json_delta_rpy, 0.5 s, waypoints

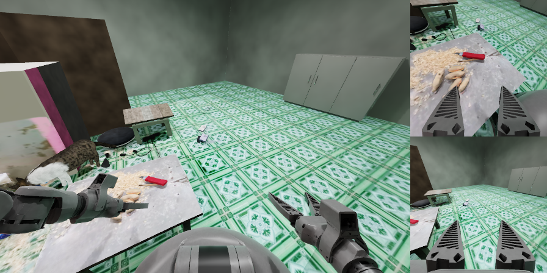R 343 -271 239, 93 0 -37, 0 -100 0, 119. L 384 333 120, 52 -19 -83, -18 -98 11, 119. Base. Camera 37 26 689, 84 0 -54, 0 -100 0

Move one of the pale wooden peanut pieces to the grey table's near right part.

{"right": {"position": {"x": 0.0, "y": 0.0, "z": -0.2}}, "left": {"position": {"x": 35.2, "y": -33.4, "z": -44.6}, "rotation": {"roll": 5.0, "pitch": 16.0, "yaw": -20.4}}, "base": {"forward": 0.1, "left": 0.0, "turn_left": 0.0}}
